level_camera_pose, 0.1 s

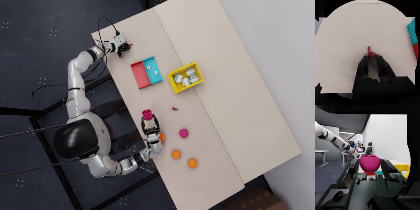R -44 924 18, -24 -26 93, 97 -3 24, 49. L -167 1066 426, 69 66 32, 43 -2 -90, 16. Camera 1077, 0 100 8, 100 0 0
R489731254476474593597497524049 L458767357569566532543498410016

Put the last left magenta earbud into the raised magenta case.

R489731254476474593597497524006 L457767357568566532543499410009
